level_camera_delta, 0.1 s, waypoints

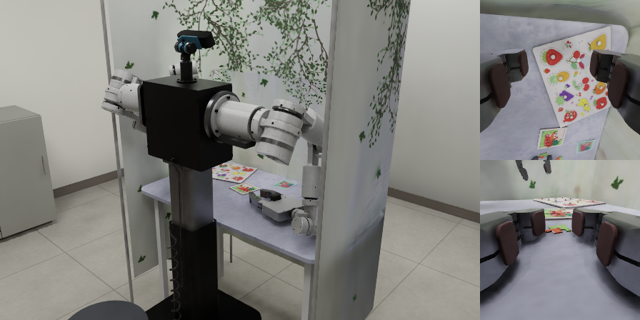R 77 851 1871, -51 8 86, 86 3 51, 44. L -237 752 2179, 17 97 20, 64 -26 73, 102. Camera 869, 0 34 94, 100 0 0

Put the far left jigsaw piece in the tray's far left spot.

R500498500499500500501 L500500500500500500500
